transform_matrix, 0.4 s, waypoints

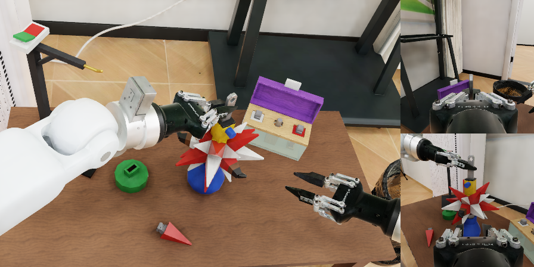R 385 -150 456, 62 70 -35, 75 -66 0, 36. L 502 -26 540, 41 -88 -25, -91 -42 2, 7. Camera 3 199 1130, 58 -21 -79, -13 -98 16
right matrix: 0.228 0.752 0.619 0.385 0.261 -0.660 0.705 -0.150 0.938 0.001 -0.346 0.456; gripper: 0.036
left matrix: 0.124 -0.905 0.407 0.502 -0.218 -0.425 -0.879 -0.026 0.968 0.021 -0.250 0.540; gripper: 0.007

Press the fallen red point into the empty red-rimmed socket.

right matrix: 0.226 0.752 0.619 0.385 0.261 -0.659 0.706 -0.150 0.938 0.002 -0.346 0.456
left matrix: 0.127 -0.905 0.406 0.500 -0.217 -0.424 -0.879 -0.027 0.968 0.024 -0.250 0.531; gripper: 0.000
